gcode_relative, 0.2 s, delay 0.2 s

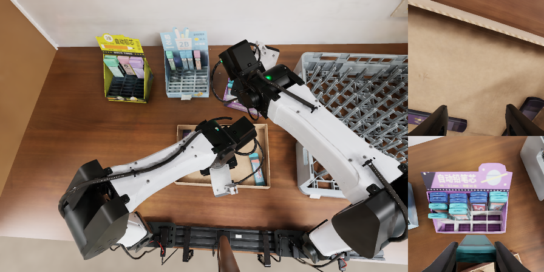R 407 -73 227, 65 -16 -75, -30 -95 -6, 30. L 210 29 91, 8 3 -100, -30 96 1, 44. Camera 40 10 750, 37 9 -93, 5 -100 -7

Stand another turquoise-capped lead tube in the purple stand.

T1 G91 G1 X-0.3 Y0.3 Z0.1 A0.0 B-0.1 C0.1 S19.8
T2 G91 G1 X0.1 Y-0.3 Z0.0 A0.0 B0.0 C0.0 S42.9
